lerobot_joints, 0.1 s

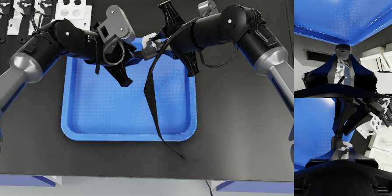R joints 24 108 -89 37 52 60, 385 -26 164, 24 62 -75, 72 41 56, 23. L joints -23 106 -76 -44 44 65, 373 34 131, 26 -67 -70, 90 43 -7, 23. Camera -3 0 846, 35 0 -94, 1 -100 0
{"right_j1.pos": 23.9, "right_j2.pos": 108.3, "right_j3.pos": -88.7, "right_j4.pos": 37.2, "right_j5.pos": 52.2, "right_j6.pos": 60.3, "right_grip.pos": 26, "left_j1.pos": -22.7, "left_j2.pos": 105.7, "left_j3.pos": -76.5, "left_j4.pos": -43.9, "left_j5.pos": 43.8, "left_j6.pos": 64.8, "left_grip.pos": 27}

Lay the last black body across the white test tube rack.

{"right_j1.pos": 22.8, "right_j2.pos": 110.8, "right_j3.pos": -90.0, "right_j4.pos": 39.2, "right_j5.pos": 54.4, "right_j6.pos": 58.1, "right_grip.pos": 18, "left_j1.pos": -22.7, "left_j2.pos": 105.7, "left_j3.pos": -76.5, "left_j4.pos": -43.9, "left_j5.pos": 43.8, "left_j6.pos": 64.8, "left_grip.pos": 0}
